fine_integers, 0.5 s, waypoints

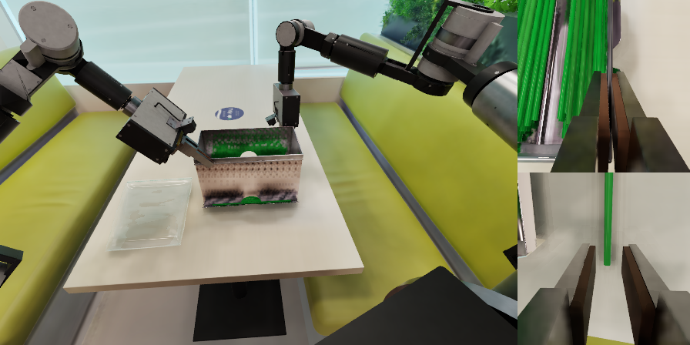R 666 -369 59, -12 4 -99, 94 -32 -12, 14. L 559 -110 155, -26 -62 -74, -92 38 0, 2. Base. Head -27 40. Camera 127 -28 469, 70 -33 -64, -44 -90 -1
66570,-36936,5861,-24675,-17676,1042,1353,55923,-11024,15501,13806,-20600,5304,195,0,0,0,-4634,6950

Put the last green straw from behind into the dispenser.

66011,-36640,1457,-24720,-17773,1082,1400,55917,-11044,15503,13800,-20592,5309,0,-2,-2,6,-4624,6933
